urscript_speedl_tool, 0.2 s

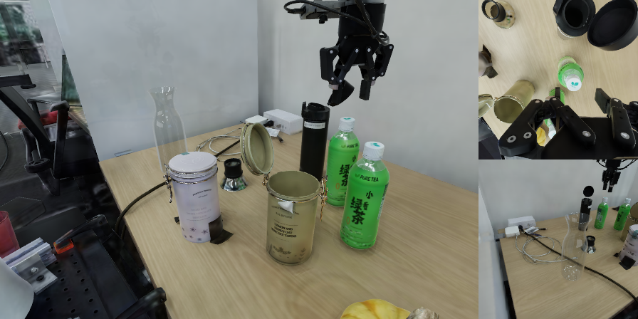R 218 140 543, -1 100 0, 97 1 24, 60. Camera 394, -2 44 90, 100 5 0

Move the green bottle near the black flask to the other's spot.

speedl(in_tool([0.003, 0.000, 0.072, 0.00, 0.00, 0.00]), a=5)
rq_move(82)
